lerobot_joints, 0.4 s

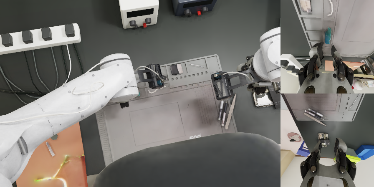R joints 5 -27 -26 -107 -36 -40 56, 342 -301 135, -1 0 -100, 100 6 -1, 44. L joints 25 -76 3 -73 38 -19 -67, 373 50 42, 2 0 -100, -100 -8 -3, 23. Camera 190 26 1078, 17 -3 -99, -16 -99 0
{"right_j1.pos": 4.6, "right_j2.pos": -26.8, "right_j3.pos": -25.5, "right_j4.pos": -106.6, "right_j5.pos": -36.3, "right_j6.pos": -39.7, "right_j7.pos": 56.1, "right_grip.pos": 36, "left_j1.pos": 24.8, "left_j2.pos": -75.6, "left_j3.pos": 3.5, "left_j4.pos": -73.4, "left_j5.pos": 38.4, "left_j6.pos": -19.3, "left_j7.pos": -67.0, "left_grip.pos": 19}

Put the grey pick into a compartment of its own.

{"right_j1.pos": 4.6, "right_j2.pos": -26.8, "right_j3.pos": -25.5, "right_j4.pos": -106.6, "right_j5.pos": -36.3, "right_j6.pos": -39.7, "right_j7.pos": 56.1, "right_grip.pos": 37, "left_j1.pos": 25.6, "left_j2.pos": -64.3, "left_j3.pos": 3.1, "left_j4.pos": -85.3, "left_j5.pos": 37.8, "left_j6.pos": -15.0, "left_j7.pos": -68.0, "left_grip.pos": 24}
